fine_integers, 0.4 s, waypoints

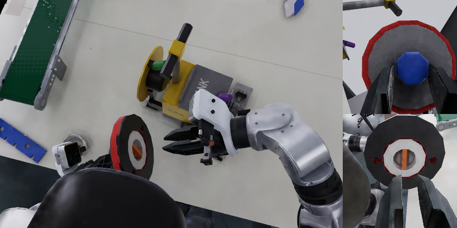R 180 -10 245, -26 87 -42, 93 10 -37, 14. L 151 81 200, 67 -55 51, -46 24 86, 34. Camera 83 -36 761, 27 7 -96, 24 -97 0
18030,-1018,24485,-15289,-13540,-5511,1431,15058,8071,20029,9977,4058,8999,3379

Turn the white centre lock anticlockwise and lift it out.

17774,-359,24049,-15289,-13544,-5492,1393,14927,8052,20166,9864,4119,8921,1965
